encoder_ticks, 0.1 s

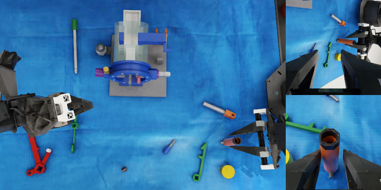R joints 76 6 78 76 -58 -6, -129 -264 54, -6 87 -50, 100 6 0, 23. L joints -33 -17 37 -121 -51 14, -72 105 247, 32 -74 -59, 4 -61 79, 22. Camera -168 -2 809, 21 -2 -98, 1 -100 2
2917,2119,2935,2910,1385,1974,23,1675,1855,2466,672,1464,2212,22

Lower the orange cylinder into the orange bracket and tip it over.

2916,2121,2929,2914,1386,1975,0,1675,1855,2466,672,1464,2212,21
